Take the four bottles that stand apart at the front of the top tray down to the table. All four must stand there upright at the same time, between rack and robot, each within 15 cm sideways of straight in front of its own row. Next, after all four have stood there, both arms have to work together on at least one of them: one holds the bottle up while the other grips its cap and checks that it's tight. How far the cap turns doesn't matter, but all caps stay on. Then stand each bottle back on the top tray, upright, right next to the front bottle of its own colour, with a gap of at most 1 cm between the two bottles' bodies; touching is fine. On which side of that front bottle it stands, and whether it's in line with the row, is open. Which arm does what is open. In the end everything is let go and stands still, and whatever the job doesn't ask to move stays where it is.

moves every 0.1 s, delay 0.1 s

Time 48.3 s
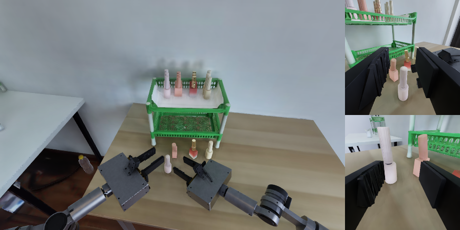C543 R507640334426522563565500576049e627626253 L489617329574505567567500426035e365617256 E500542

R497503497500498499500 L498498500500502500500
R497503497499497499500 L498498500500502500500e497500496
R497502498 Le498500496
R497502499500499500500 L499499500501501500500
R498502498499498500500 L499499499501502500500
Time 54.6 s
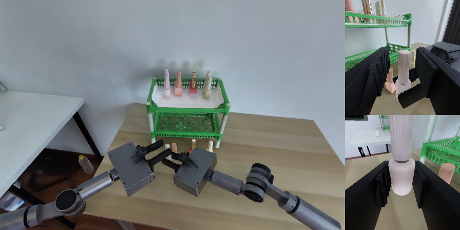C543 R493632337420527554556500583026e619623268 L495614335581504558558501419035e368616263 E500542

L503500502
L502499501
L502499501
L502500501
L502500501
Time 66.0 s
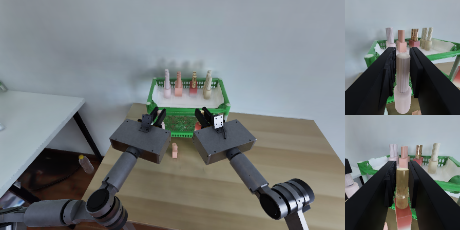C543 R523588352464501593593502536015e581628231 L491589353535502594594501465017e399615280 E500542

hold
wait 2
R500492500501500500500 L501492500501500500500
R499484500 L501483501502500499500
R498473502503500500500 L502471502502500498500
R498465504504501500500e494499527 L502464503502499498500
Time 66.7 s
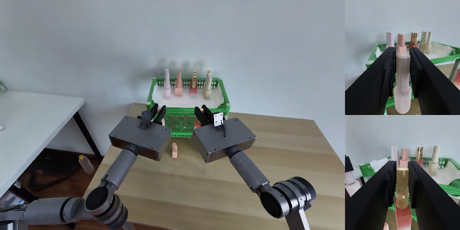C543 R522585352464501593593502536015e580628233 L491584353534501594594501466017e400614281 E500542

R498470510e497499533 L503468508503499498500
R498475514502500500500 L503475513
R499484514 L502485513e508496504
R500493514500500499500 L502493511e506499501
R500495514e502497523 L500497511498500500500
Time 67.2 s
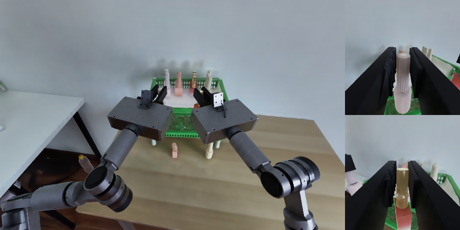C543 R521573357464498593593501536015e576626246 L492571359533497594594500467017e406610286 E500542

R500495513499501500500e503497522 L501497511
R500495510 L501496508
R500497511 L501498508499500501500
R500500513499500499500 L501500511
R501500514 L501499511
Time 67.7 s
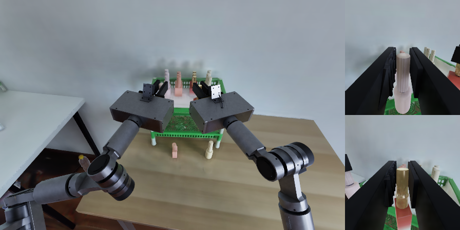C543 R521571363465499594594501535015e577625254 L492570363533499594594500467017e407609288 E500542

R500498514 L501500511499500500500
R500500514499500500500 L501500511
R501500514 L500500512499499500500
R501500514499500499500 L500500512
R500500512 L501500510499500500500
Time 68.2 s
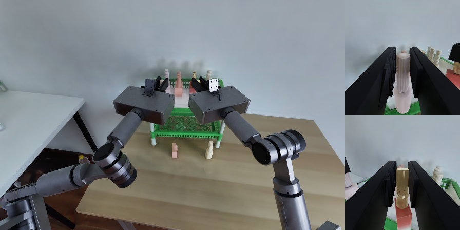C543 R521572371465501594594502535015e577623261 L493571369533501594594500467017e407606290 E500542

R500500512 L501502510
R501503513 L501503511
R501504513499500500500 L500504512499500501500
R501504513 L501504512
R501503513 L501503511e503500499
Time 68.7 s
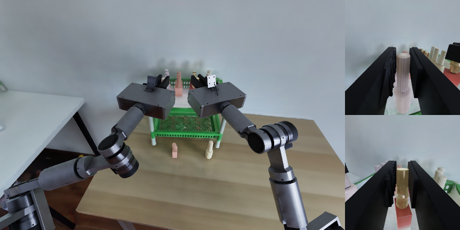C543 R520573379465503594594501535015e577621266 L493572376534503594594500466017e407605292 E500542

R501502508 L500502506e503502498
R500504506e496499499 L500505506
R500507509e496499499 L501507510
R501509511 L500509511
R501509511 L500508510
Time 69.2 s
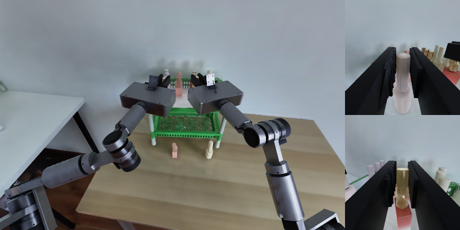C543 R521576384465503594594501535015e577620268 L494575381534503594594500466017e407605292 E500542

R501508510 L500508511
R501508510 L500509511
R501507509 L500508509
R501505507 L500505506
R500503505e495498499 L500503505
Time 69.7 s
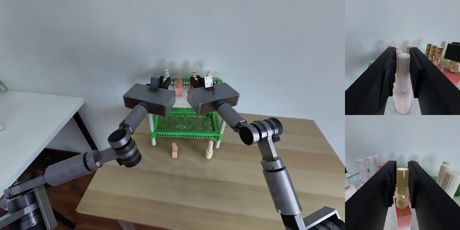C543 R521580389465503594594501535015e579620269 L494579386534503594594500466017e407605292 E500542

R500502504e493498498 L500502504
R501503504 L500502504
R500502502 L500501503
R500500501
R501500501 L500500500
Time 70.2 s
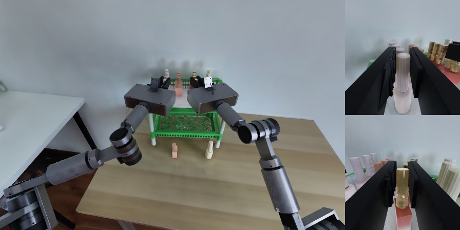C543 R521582391465503594594501535015e578620269 L494581388533503594594500467017e407604292 E500542

L500501500
R500500500500500499517 L500501501500500500515
R500500500500500499517 L500500501500500500515
hold
hold
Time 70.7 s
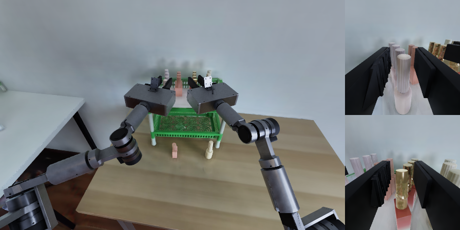C543 R521582391465503594594501535032e578620269 L494580388533503594594500467032e407604292 E500542

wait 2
R502495493 L498495493
R505490487 L495491487
R507485481 L493487481
R509483476e495503488 L492482476
R505490486e495501492 L496489486
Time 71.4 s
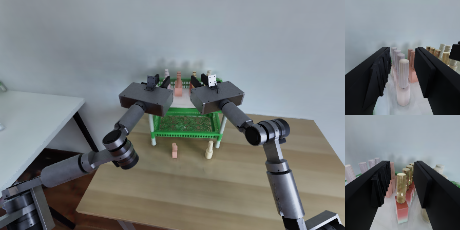C543 R524576385465503594594500535032e578621267 L491575381533502594594500467032e405605292 E500542

R501498497 L500498497e503503497
Le503503497
hold
hold
hold
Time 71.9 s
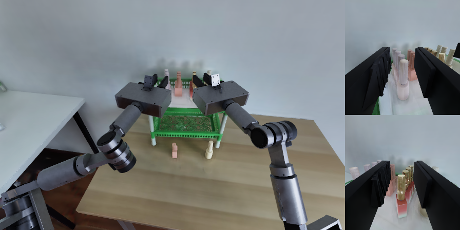C543 R525575383465503594594500535032e577621265 L490574379533503594594500467032e405606290 E500542

R502500494500499501505 L500500495500500500505
R503501489500499500505 L501501490500501500505
R503501487 L502501489
R503501487501499500500 L502501489501501500500
R504501487 L502501489
R503502486501499500500 L501502489501501499500
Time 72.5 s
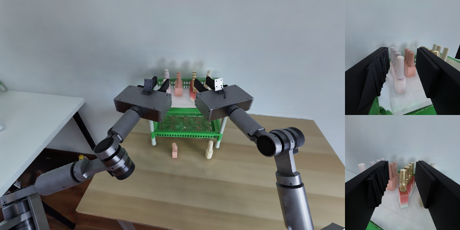C543 R526575377463503593593501537036e579623262 L491574375534502594594500466037e405608289 E500542

R503501487 L502501488
R503502489500499500500 L501502490
R503502488501498500505 L502501491500502500505
R504502487501499500505 L502502490501502500505
R504503487500499500500 L501502489
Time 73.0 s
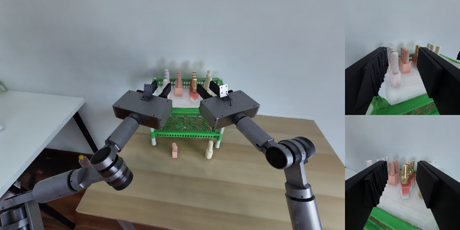C543 R528576371461501592592501539040e583626257 L492575369536501593593499464040e404610286 E500542

R503502487 L501503489500501500500
R503502487501499500500 L502502489
R503503487 L502503490501501500500
R504503487501499500500 L502503490
R503502488 L501503491501501499500
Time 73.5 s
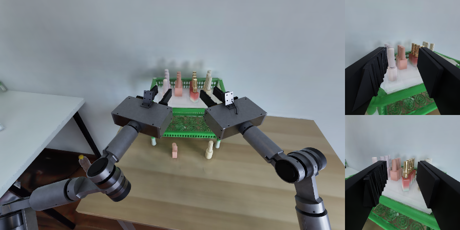C543 R530577363460499592592500540041e588628250 L493576363538499592592500462041e403612283 E500542

R503505489500499500500 L501504491e498507490
R503507489501498500500 L501507490500501500500
R504508489 L502507490
R504508489e504502482 L502507491501502500500
R504507489500499500500e504502481 L502506491
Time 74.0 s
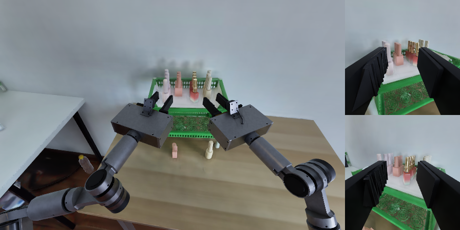C543 R532580357458498591591499542041e594630244 L494579358540498591592500460041e402615280 E500542

R502505493 L500505494
R502508495 L501507495
R503510494 L502510494
R504512494 L502512493
R503511494 L501512493499500501500
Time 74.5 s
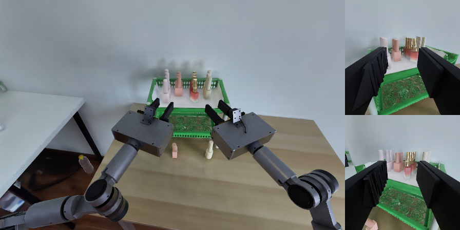C543 R533584353457498590590499543041e596630237 L494583354541497591591500459041e400617276 E500542

R503511493 L501512493
R502510494499500500500 L502510494
R502512496e499499488 L502511495e500506490
R503512497499500500500e500499488 L501513497499500500500e499506490
R503513498 L500514497
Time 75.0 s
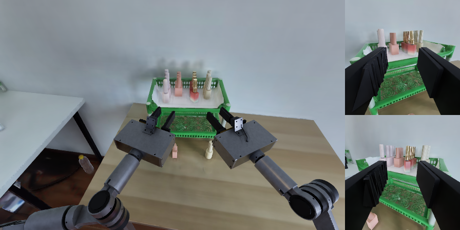C543 R535590350457498590590499543041e600630231 L496590351541499591591501459041e400620273 E500542

R502513497 L501514497
R503514497499500499500 L501514497
R503513497 L501513497499500500500
R502512497 L501513497
R502512498 L501512497
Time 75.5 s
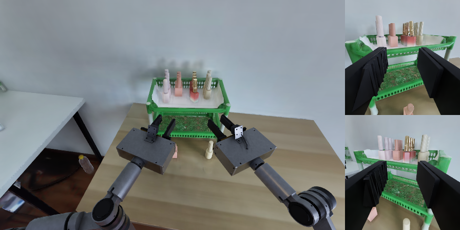C543 R536596349457499590590499543041e602630227 L496596350541500591591500459041e399621269 E500542

R502512498499500499500 L501512497499500501500
R502512497e501498491 L501513497
R502512497 L501513497
R503514498 L501513497
R503513498499500500500 L501513497
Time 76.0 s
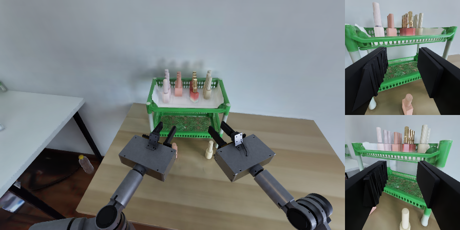C543 R538602348457500590590499543041e605629223 L496603348541501591591500459041e398622267 E500542

R502513497 L501513497
R502513498 L501513497499500501500
R502509498 L501509498
R502509498499499500500 L501509498
R502511498 L501512498
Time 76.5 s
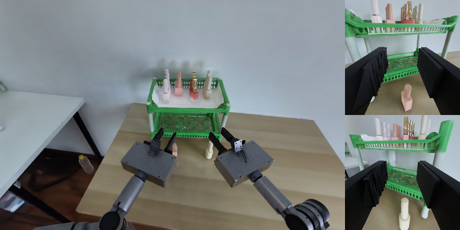C543 R539609346457501590590499543041e609629220 L497610347541502591591500459041e397623265 E500542

R502511498e500498493 L501512497e501503492
R502511498499500499500e498499493 L501511497e501503492
R502511498 L501511497499500500500
R502508498 L501509498
R501508498 L501508499
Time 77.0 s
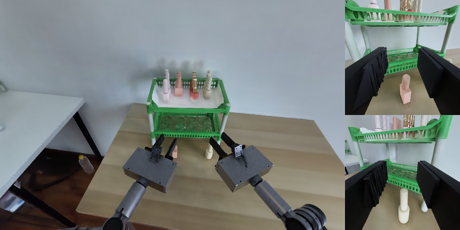C543 R540615345457503590590499543041e611628218 L497617345541503591591500459041e397624262 E500542

R501507499 L501507499
R501506499 L500506498
R501506499 L500505498
R501506499 L501505499499500500500
R500503499 L501503500
